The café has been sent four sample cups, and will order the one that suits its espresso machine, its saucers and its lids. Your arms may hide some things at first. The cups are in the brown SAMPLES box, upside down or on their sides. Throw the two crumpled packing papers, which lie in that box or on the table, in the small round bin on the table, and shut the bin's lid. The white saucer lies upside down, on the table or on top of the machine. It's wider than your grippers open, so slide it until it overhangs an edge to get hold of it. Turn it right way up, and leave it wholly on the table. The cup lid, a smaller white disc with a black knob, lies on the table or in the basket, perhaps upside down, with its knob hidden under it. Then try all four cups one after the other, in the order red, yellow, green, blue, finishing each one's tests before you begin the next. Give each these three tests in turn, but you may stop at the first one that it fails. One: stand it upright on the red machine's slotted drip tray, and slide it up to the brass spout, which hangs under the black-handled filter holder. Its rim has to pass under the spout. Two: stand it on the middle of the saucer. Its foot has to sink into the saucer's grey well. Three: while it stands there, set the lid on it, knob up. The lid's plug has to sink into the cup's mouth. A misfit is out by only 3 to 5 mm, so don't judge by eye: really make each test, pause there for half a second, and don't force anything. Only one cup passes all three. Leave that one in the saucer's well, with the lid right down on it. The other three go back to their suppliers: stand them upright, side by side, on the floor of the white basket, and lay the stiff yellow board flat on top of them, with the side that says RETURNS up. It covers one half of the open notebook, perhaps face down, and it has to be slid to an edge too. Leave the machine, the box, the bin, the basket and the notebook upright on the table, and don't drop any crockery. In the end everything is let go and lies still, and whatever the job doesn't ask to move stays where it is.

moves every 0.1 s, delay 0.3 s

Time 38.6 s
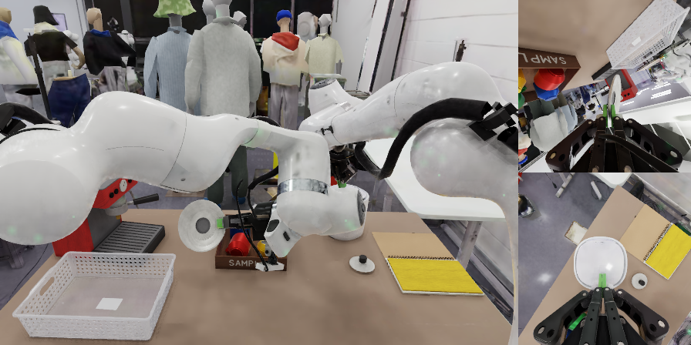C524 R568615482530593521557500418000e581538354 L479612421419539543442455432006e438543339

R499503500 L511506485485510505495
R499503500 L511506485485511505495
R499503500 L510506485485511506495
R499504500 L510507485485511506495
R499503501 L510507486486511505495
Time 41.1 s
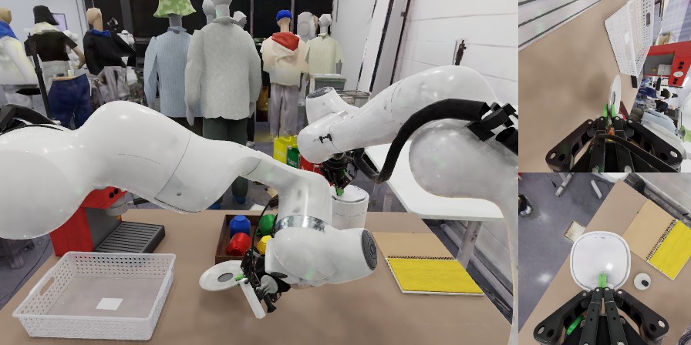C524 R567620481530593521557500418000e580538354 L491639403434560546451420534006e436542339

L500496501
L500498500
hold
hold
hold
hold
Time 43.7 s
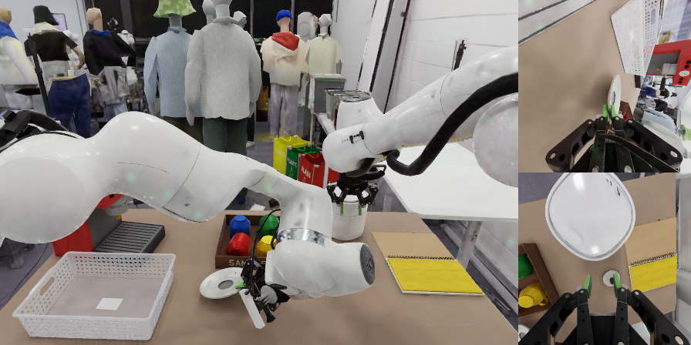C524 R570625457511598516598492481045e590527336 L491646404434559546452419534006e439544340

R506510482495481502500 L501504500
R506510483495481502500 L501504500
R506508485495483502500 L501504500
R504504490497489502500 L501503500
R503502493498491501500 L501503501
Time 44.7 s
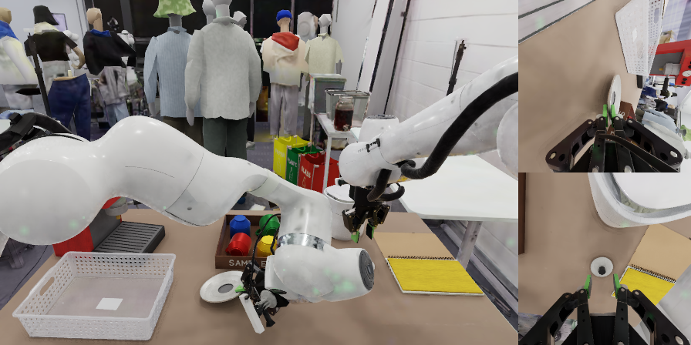C524 R575637442502600504593497537045e593525331 L491648404434559546452419534006e440545341

R502500496499495501500 L501502500
R503501495498494501500 L500503500
R502501495498494501500 L500502500
R501498498499496501500
R500497500 L500500500500500500515
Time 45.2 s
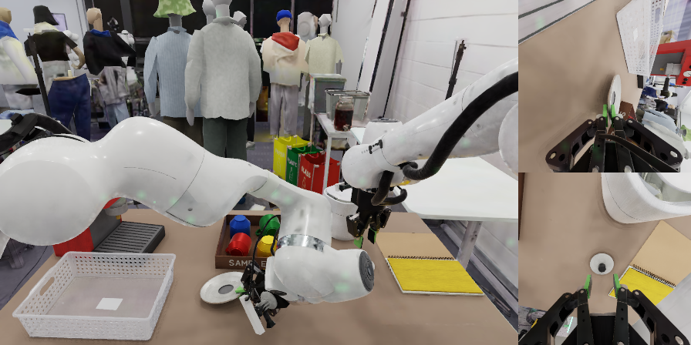C524 R577639439501600501589499546045e594525330 L491649404434559546452419534006e440546341

R500496501 L500501500500500500515
R500497501 L500501500500500500513
R500497502 L500501500500500500505
R500497502
R500497501
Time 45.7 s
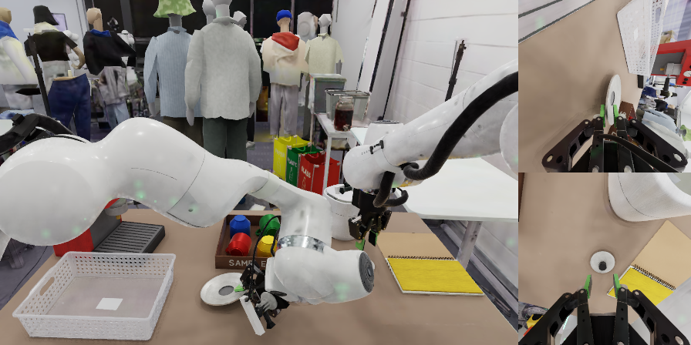C524 R577639438500600500587500550045e594525330 L491649404434559547452419534018e440546341

hold
hold
hold
hold
hold
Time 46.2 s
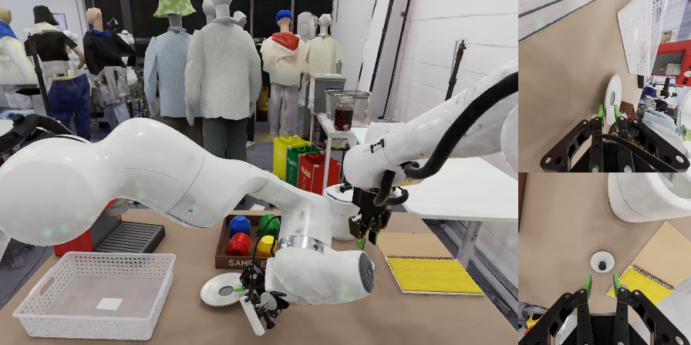C524 R577638438500600500586500550045e594525330 L491650404434558547452419534020e440546341

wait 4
L503504498
L505508497
L509507494
L512503492
L514495490
L515492488
L512477490500498500500
L509463492
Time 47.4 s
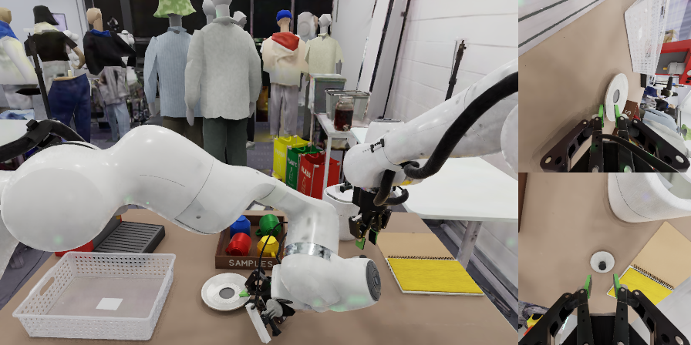C524 R577638438500600500586500550045e594525330 L495652401434559547452419534020e443548342

L500465499502492496540
L493479503505486492540
L487496507506483492540
L488499507507483492539
L490496505507484492531
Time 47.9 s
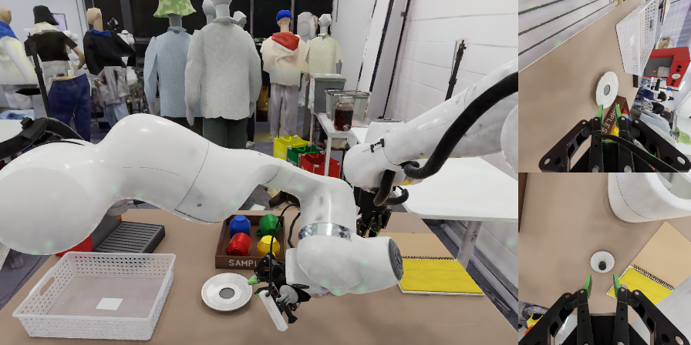C524 R577638438500600500586500550045e594525330 L499639399433560544446420527027e442546339

L489495506506484492523
L488495507506483491514
L489496506507483491506
L489496506507484493500
L489496505507484494500
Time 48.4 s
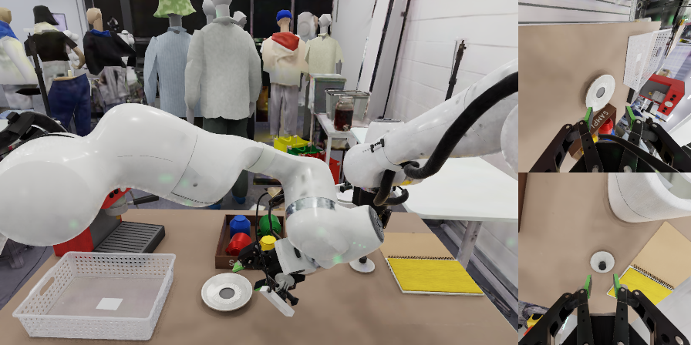C524 R577638438500600500586500550045e594525330 L493637403431565531431428498068e439545341

L489496506507483494500
L489495507507483493500
L489495506506483493500
L489496506506483493500
L489497506507483494500
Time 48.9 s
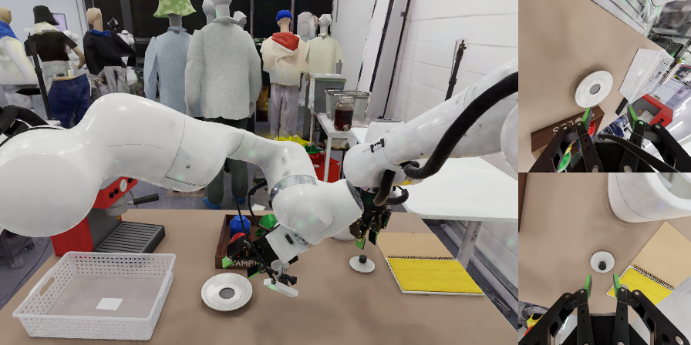C524 R577638438500600500586500550045e594525330 L487635407432570519428439466071e436543343

L490496506507483494500
L490496505507483495500
L490496506506482495500
L490496507506482495500
L491496507506482495500
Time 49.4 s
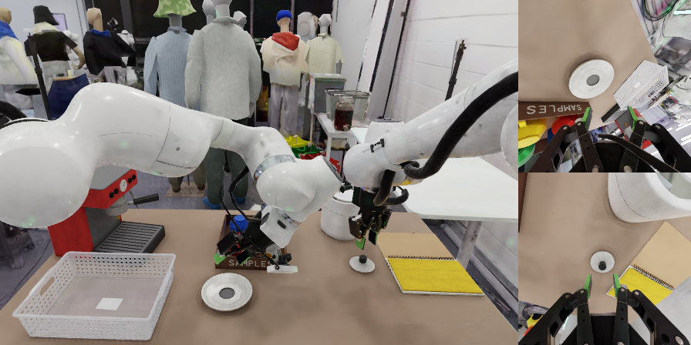C524 R577638438500600500586500550045e594525330 L482633411435576508438454437071e432541344

L491495507507482496500
L492496506507482496500
L493496507506483496500
L493496508506483495500
L498497510506482496500
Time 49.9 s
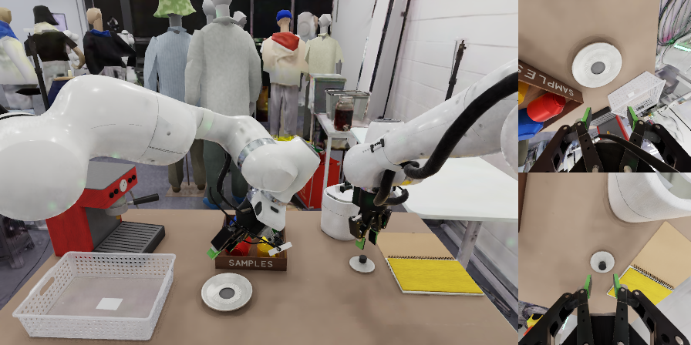C524 R577638438500600500586500550045e594525330 L476630416441580498460468414071e429540345

L503499510506481496500
L507501511505481497500
L508501512505482498500
L508500513505482498500
L508499512505482497500
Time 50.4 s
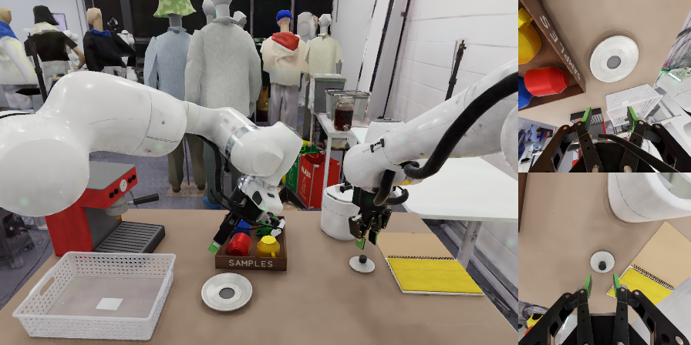C524 R577638438500600500586500550045e594525330 L474629421448585490485480403071e427541347

L507499512505481497500
L507499513505481497500
L509501513504481498500
L509501513504481498500
L508500513504482498500
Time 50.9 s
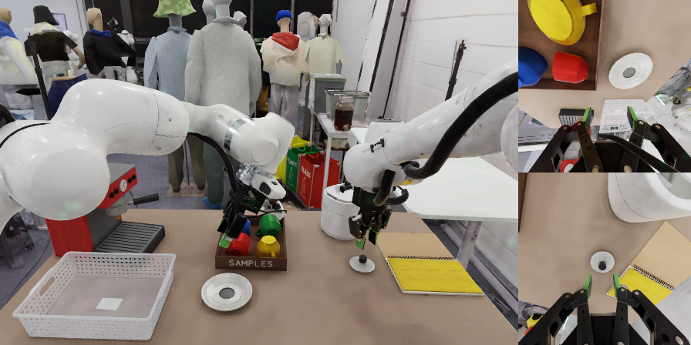C524 R577638438500600500586500550045e594525330 L477629428456588483519490402071e429545352

L508499513504482498500
L508499512504481498500
L508500513503481498500
L508500513503481498500
L508499514503481498500
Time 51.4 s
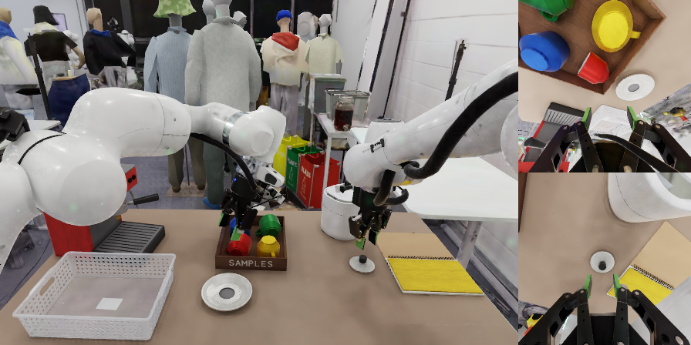C524 R577638438500600500586500550045e594525330 L481630436467592477554498416071e431551358

L509499513503481499500
L509499513503481499500
L509499513502481499500
L508500513502482498500
L505499508501489499500
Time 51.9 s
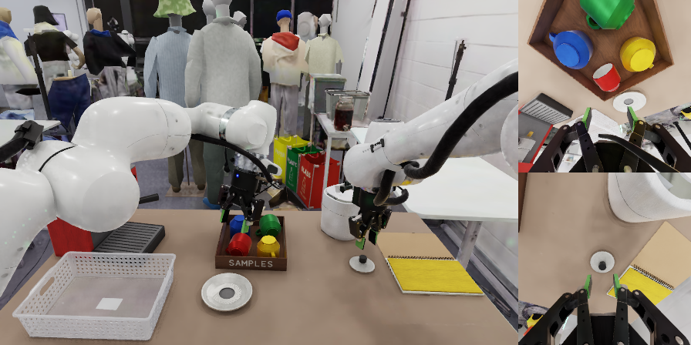C524 R577638438500600500586500550045e594525330 L485630443478594474580502440071e432557363

L505499506501491499500
L506498505501490499500
L505499507501490499500
L504500506501492499500
L505500505501493499500
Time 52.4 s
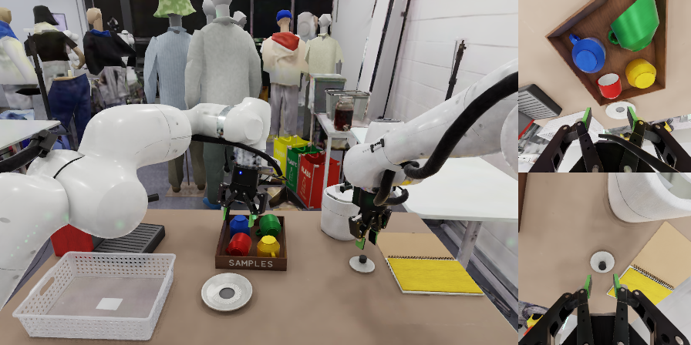C524 R577638438500600500586500550045e594525330 L487630448485595473592503460071e432562367

L505499506501492499500
L504499507501492499500
L503500503500496499500
L502499499
L502499498
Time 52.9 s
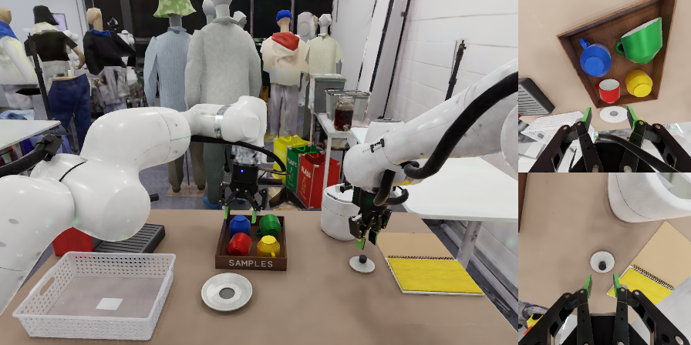C524 R577638438500600500586500550045e594525330 L489630452491596473597502477071e432565369

L502499499
L501499499
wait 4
L500512498
L500524497
L499532496500500499500
L499528496
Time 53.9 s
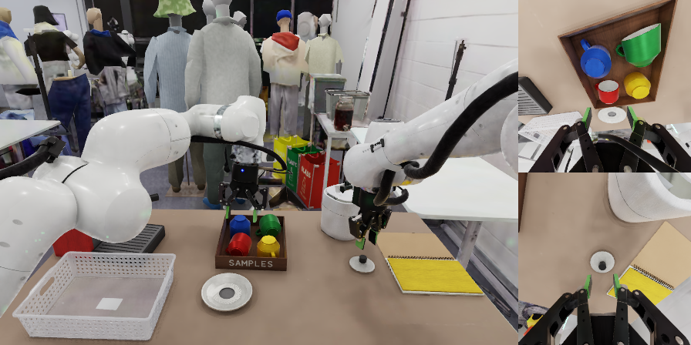C524 R577638438500600500586500550045e594525330 L490631452493596473598502479071e432566370

L499514497
L499512496
L500513495
L499516495
L500510497
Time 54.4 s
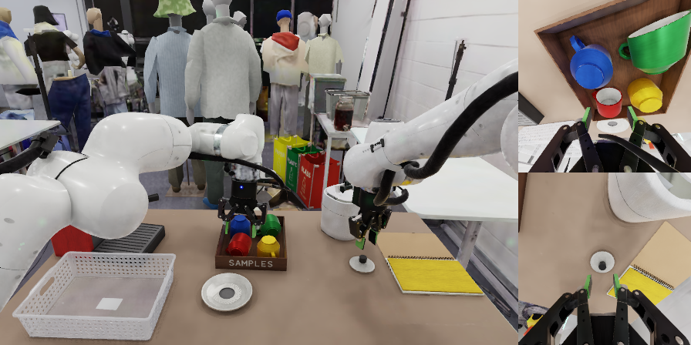C524 R577638438500600500586500550045e594525330 L489643451493596472598501479071e432563368

L500506498
L500505497
L500508497
L500508497
L500507498
